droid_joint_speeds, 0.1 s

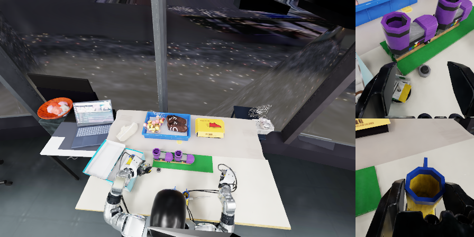R joints -16 -33 -26 -30 55 66 -34, 336 -306 124, 86 -33 -40, -35 -94 2, 41. L joints -22 50 22 -26 -37 69 -42, 321 180 143, 69 -55 -47, -59 -80 6, 55. Camera -85 -15 1019, 67 5 -74, 11 -99 3

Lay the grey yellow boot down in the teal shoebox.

[-0.31, 0.03, 0.19, -0.38, 0.54, 0.36, -0.06, 1.00, 0.29, -0.68, -0.65, -0.39, 0.42, -1.08, 0.14, 0.32]
